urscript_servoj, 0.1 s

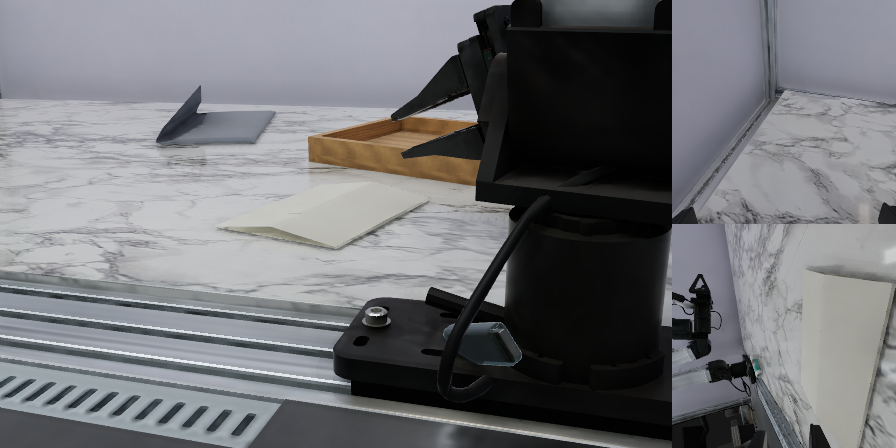R joints -13 79 22 -28 -69 7, 196 -285 72, 25 90 -35, -11 -33 -94, 19. L joints -5 88 12 67 -22 -5, 357 434 127, 94 30 -14, 31 -95 1, 94. Camera -315 -401 161, 91 31 -29, 32 -95 -2
servoj([-0.2248, 1.3729, 0.3768, -0.4809, -1.2059, 0.1232]) # right
rq_move(203) # right
servoj([-0.0833, 1.5335, 0.2022, 1.1623, -0.3919, -0.0864]) # left
rq_move(0) # left

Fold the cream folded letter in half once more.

servoj([-0.1782, 1.2097, 0.4864, -0.7862, -0.9684, 0.1043]) # right
rq_move(191) # right
